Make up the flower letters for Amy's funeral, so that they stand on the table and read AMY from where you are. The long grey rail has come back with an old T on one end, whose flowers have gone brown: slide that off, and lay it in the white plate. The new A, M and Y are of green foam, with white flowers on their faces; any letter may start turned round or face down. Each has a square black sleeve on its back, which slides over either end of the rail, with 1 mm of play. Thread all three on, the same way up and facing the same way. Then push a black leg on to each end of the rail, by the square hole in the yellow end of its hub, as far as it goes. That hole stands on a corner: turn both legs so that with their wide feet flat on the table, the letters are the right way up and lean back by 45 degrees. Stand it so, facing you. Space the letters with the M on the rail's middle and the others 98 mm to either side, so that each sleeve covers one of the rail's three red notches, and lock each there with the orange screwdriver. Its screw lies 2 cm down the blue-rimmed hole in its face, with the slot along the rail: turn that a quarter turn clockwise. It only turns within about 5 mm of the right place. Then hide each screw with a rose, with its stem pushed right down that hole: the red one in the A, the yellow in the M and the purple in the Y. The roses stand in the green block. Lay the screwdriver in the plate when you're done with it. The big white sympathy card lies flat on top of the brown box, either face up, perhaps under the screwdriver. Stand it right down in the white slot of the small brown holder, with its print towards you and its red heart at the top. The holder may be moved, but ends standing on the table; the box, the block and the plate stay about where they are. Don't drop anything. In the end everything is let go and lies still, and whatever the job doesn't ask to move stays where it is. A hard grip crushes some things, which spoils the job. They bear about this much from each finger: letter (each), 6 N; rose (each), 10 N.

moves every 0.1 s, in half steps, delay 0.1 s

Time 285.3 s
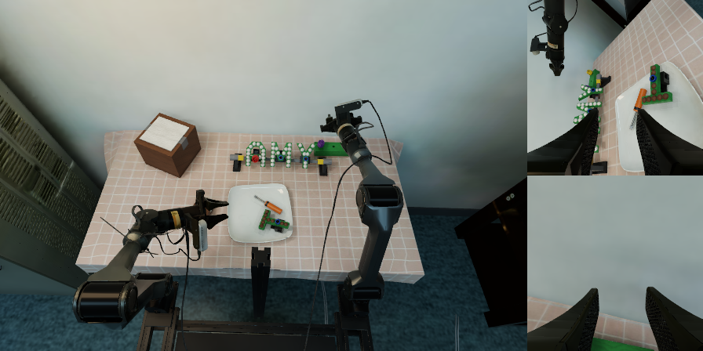C557 R579716446504550587599486504043 L479707351587531539499580440034

R589638435450560532500
R569612437459548524500
R552588444468540518500
R530552465480524510500
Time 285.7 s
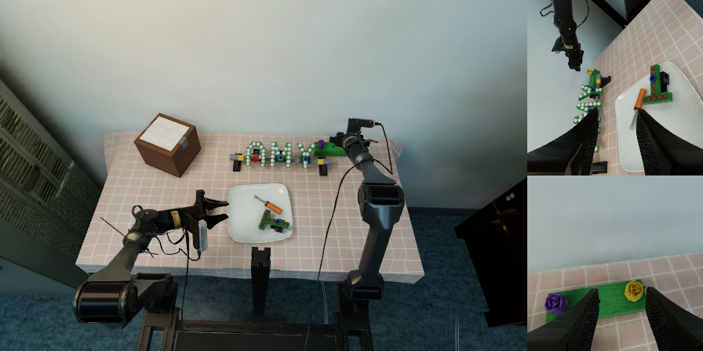C557 R589733436517567572598498479043 L479707351587531539499580440034

R515528481488512505500
R508516490493504501500
R506512495
R506512495494502497500
